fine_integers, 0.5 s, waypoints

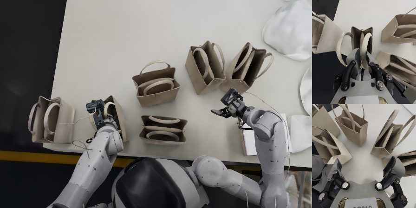R 252 -438 365, 76 33 -56, 40 -92 -1, 126. L 391 63 368, 61 -5 -79, -9 -100 0, 14. Camera 114 -61 1510, 20 -9 -97, -41 -91 0
25193,-43813,36528,-25606,-5182,-13505,12620,39136,6268,36796,29465,-1263,10022,1382

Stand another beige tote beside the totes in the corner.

25193,-43813,36528,-25606,-5182,-13505,12620,42255,14552,36404,28700,-4577,9368,0
